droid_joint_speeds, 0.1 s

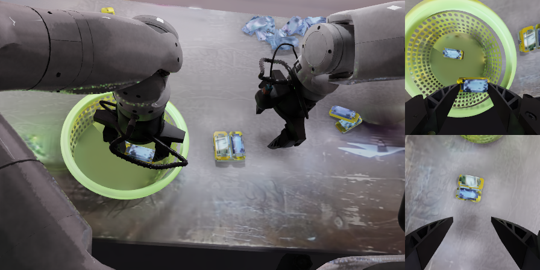R joints 8 -81 -64 -72 69 5 32, 453 -71 61, -1 23 -97, 98 20 4, 75. L joints -10 -52 45 -97 -147 37 38, 380 187 90, -2 1 -100, -26 -96 0, 60. Camera -4 197 853, 48 -14 -87, -6 -99 13

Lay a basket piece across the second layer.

[-0.04, -0.41, -0.45, 0.59, -0.88, -0.70, 0.69, 0.16, 0.16, -0.51, -0.56, 0.13, -1.08, -0.50, 0.85, 0.53]
